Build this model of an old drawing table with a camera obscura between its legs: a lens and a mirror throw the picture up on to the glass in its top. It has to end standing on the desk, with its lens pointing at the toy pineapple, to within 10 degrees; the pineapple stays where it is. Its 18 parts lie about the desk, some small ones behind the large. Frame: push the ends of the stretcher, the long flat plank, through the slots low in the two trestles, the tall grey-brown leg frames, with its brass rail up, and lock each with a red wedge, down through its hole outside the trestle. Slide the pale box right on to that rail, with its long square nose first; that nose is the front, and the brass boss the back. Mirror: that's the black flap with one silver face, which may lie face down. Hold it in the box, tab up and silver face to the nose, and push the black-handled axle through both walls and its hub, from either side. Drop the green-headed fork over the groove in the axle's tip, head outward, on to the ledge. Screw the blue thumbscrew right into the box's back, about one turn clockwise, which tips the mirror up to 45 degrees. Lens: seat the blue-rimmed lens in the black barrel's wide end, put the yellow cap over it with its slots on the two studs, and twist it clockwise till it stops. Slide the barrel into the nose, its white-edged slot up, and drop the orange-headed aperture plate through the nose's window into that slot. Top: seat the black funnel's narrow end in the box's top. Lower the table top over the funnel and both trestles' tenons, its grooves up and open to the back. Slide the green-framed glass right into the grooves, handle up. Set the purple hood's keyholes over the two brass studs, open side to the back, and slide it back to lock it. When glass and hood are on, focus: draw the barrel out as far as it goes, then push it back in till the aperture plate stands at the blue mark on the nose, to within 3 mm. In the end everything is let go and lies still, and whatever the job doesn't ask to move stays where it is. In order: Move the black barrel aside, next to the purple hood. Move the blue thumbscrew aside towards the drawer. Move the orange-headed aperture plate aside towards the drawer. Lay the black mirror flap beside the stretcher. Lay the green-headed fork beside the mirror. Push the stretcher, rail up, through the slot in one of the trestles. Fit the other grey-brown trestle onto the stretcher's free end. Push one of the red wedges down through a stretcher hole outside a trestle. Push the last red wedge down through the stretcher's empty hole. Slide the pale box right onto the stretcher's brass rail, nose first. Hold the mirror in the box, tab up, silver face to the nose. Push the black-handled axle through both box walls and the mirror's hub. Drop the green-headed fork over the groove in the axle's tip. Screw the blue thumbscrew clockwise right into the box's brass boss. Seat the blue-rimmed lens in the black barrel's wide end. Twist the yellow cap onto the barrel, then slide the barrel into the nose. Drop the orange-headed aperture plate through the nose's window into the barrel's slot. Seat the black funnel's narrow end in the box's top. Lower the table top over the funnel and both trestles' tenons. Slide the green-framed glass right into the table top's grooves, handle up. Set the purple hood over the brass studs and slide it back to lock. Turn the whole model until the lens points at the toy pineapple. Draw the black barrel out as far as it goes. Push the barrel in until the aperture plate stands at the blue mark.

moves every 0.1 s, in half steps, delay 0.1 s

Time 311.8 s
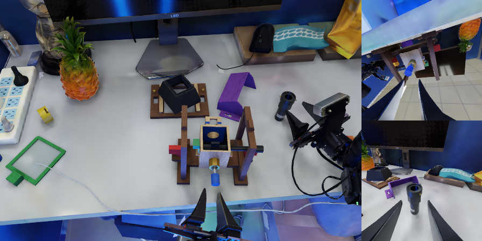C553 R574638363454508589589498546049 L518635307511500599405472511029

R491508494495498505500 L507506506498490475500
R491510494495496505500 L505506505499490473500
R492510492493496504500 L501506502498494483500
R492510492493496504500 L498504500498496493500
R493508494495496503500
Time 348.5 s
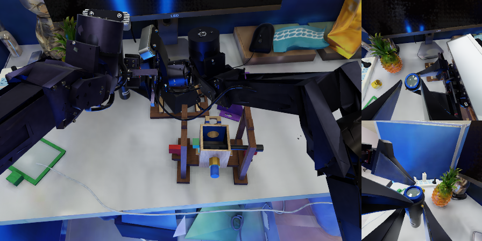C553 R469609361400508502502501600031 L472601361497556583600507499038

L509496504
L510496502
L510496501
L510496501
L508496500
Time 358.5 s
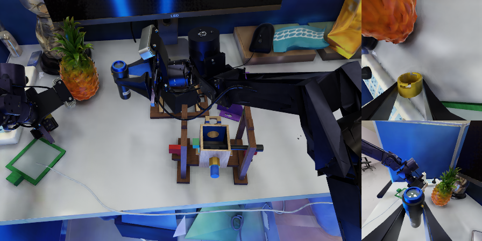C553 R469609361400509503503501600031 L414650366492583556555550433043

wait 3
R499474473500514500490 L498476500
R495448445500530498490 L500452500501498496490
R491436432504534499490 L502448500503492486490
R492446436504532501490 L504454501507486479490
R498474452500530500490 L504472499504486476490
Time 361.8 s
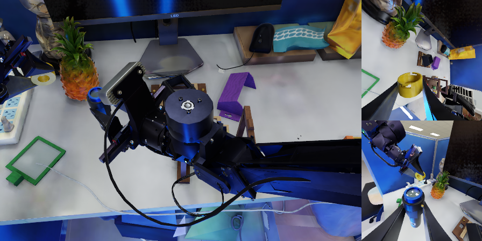C553 R467596330415509551551500586031 L440596350547565559570432520043

L544458474481486460490
L546454474481486460490
L544456474481486460490
L544460474479488460490
L543462476477488461490
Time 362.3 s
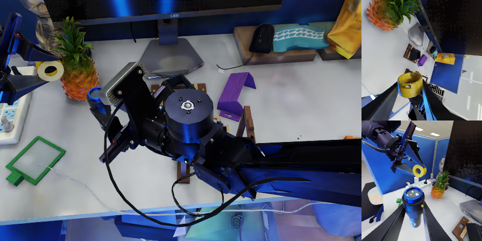C553 R467596330415509551551500586031 L448587344557559557545420539043

L543464476477490461490
L542466473475490461490
L540464473477490461490
L539468475474492463490
L538470479474492463490
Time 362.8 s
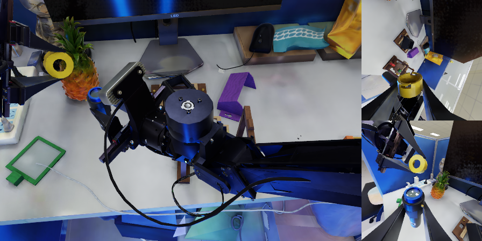C553 R467596330415509551551500586031 L456580339567553552517420558043

L538474479474492464490
L536474478474492464490
L536476480472494464490
L534478482472494464490
L532484481470496465490
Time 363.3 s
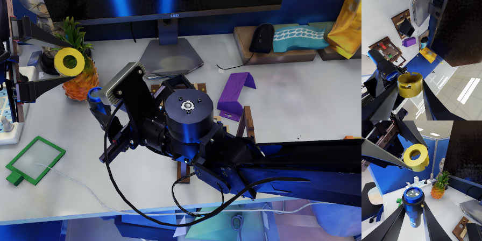C553 R467596330415509551551500586031 L463576335576545547490436576043

L529484483473498468490
L522488487481500477490
L519492488483500479490
L519492488481500477490
L519492488481500477490
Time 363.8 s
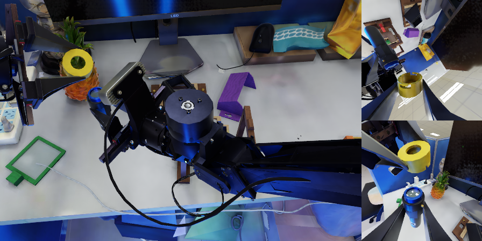C553 R467596330415509551551500586031 L466575333581540543479452585043

L519494488479500476490
L520496486475500475490
L518496488481502479490
L512494493491504487490
L507492496498504493490
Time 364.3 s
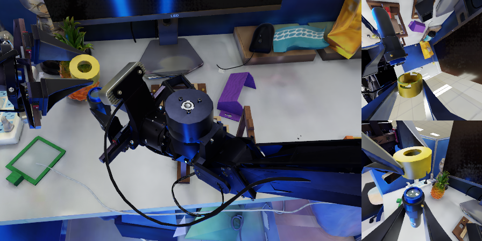C553 R467596330415509551551500586031 L469576331585535539471469590043

L505492495
L505494495
L505494495
L505494497
L504496499
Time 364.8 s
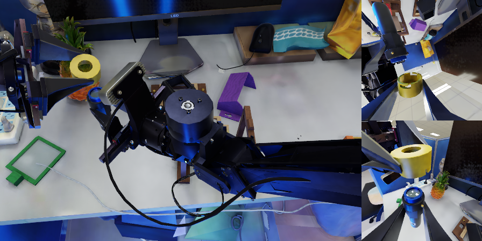C553 R467596330415509551551500586031 L469575331586534538472469591043

hold
hold
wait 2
L503508497488500491490
L507514496474498481490
L507520496467498477490
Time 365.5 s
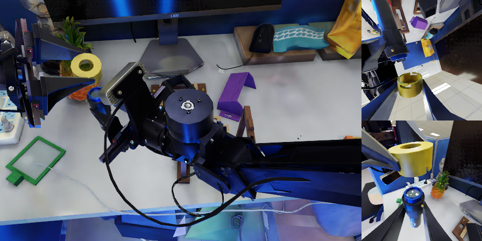C553 R467596330415509551551500586031 L470576330588532536470477593043

L503520497468498479490
L500518498475498483490
L498516500484498490490
L498516501489500493490
L498518501491500494490
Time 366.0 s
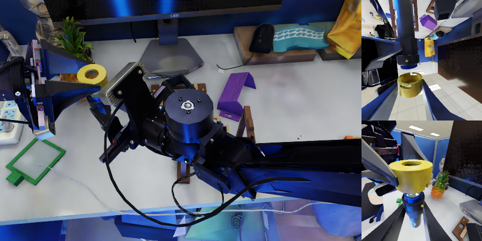C553 R467596330415509551551500586031 L471579330591527532468495595043

L498520501493500496490
L498512501
L498506500
L498504500
L496504499
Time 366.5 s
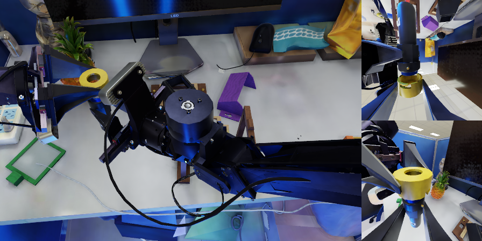C553 R467596330415509551551500586031 L471581330591526531468498595043

L496502499
L496502499
hold
hold
hold
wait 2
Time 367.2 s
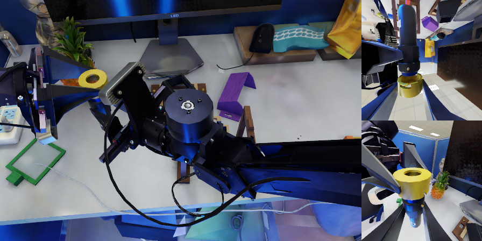C553 R467596330415509551551500586031 L471582330591526531468499595043

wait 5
L500506500500500498490
L498512500501498496490
L496508499
L498502501
L500502500
hold
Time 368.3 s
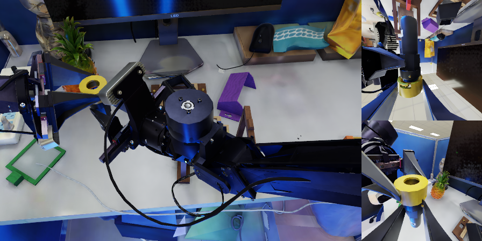C553 R467596330415509551551500586031 L470585330592525531467500595043

hold
L500494502
L500496500
L500496500
hold
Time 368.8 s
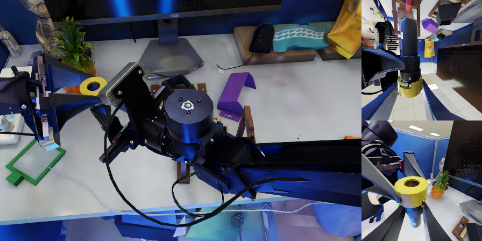C553 R467596330415509551551500586031 L470585330592525532467499595043

hold
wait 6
L500500502502502499490
L499502504
L499506504
L499510504
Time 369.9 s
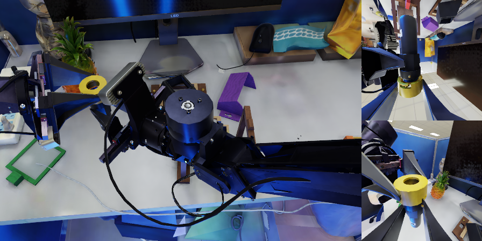C553 R467596330415509551551500586031 L470585330592524532468499595043

L500512502
L500516502
L500518500
L500518500
L500518502
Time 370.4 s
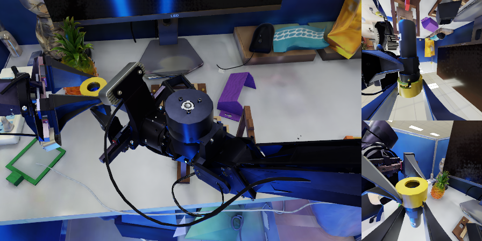C553 R467596330415509551551500586031 L470586330592524531468499595043

L500518502
L500516502
L500512502
L500510502
L500510502
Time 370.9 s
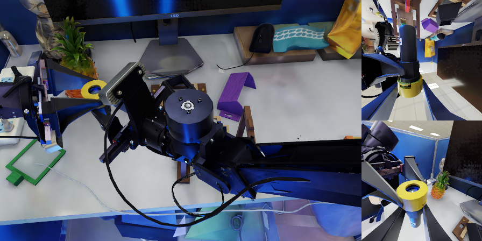C553 R467596330415509551551500586031 L470588330592523531468499595043

L500506502
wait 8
L500502500
L500504500
R500500500500488500490
R500500500500474498490 L500504500500502502490
R497500495500464498490 L500502500500504500490
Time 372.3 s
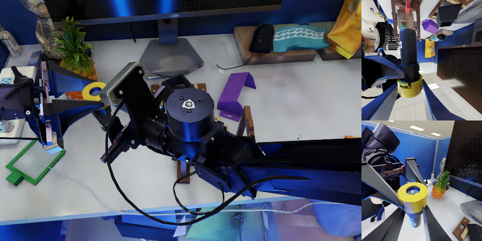C553 R467596330411509545545501589031 L470589330592524531469499595043

R497498495502464499490
R497498495502464500490 L500500498498506500490
R498496493502464500490 L500500498500506500490
R498498493500464498490 L500500498500506500490
R498498493500462498490 L500500498500506500490
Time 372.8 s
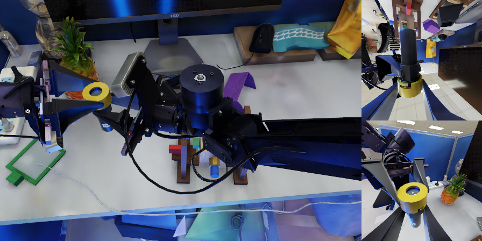C553 R467597330402510520520501598031 L470589330593524528471499596043

R498498491502462500490 L500500498498508500490
R501498490502462500490 L501500496498508500490
R500498492500462500490 L501500494498506500490
R501498490500462498490 L501500496500506498490
R501500490500462498490 L503500497500506498490
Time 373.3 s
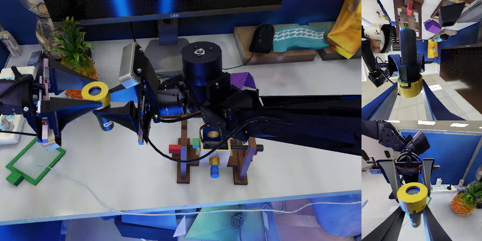C553 R466597331401510495495501600031 L469589331593526527473497596043

R506498483502456500490 L507498489497512495490
R507494479501464502490 L510496486497512495490
R507492479501478502490 L512494485498510493490
R507490481501486504490 L510490486500508492490
R506490483501488504490 L509490488500506494490
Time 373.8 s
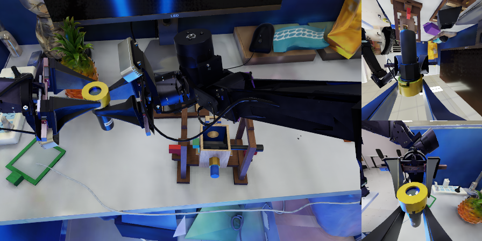C553 R466598331403512480480501598031 L469590331593526524475498597044

R504488484501490504490 L509492490500506494490
R503492486501490502490 L508494492
R502492490501492502490 L507494496
R501494494 L505496497
R501498496
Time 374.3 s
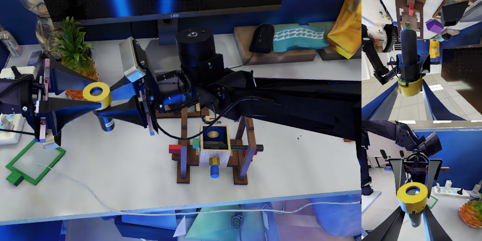C553 R467597329403510476476500597031 L470589330595524522478499597043

hold
hold
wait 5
L502502500500500502514
L500502502500500502514
L500502502500500502512
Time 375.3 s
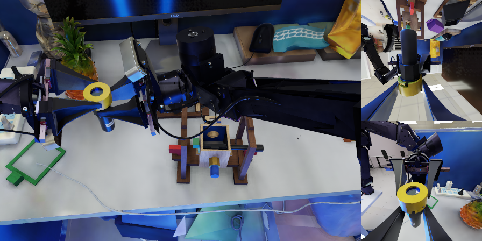C553 R467596328404509474473500596031 L472588328596522518481500598053

R499502510499506498490 L484508513501492504500
R499502512499506498490 L482508514500492506500
R499502510499506498490 L489506510500494506500
R500504506 L494502507
R501504504 L468498496
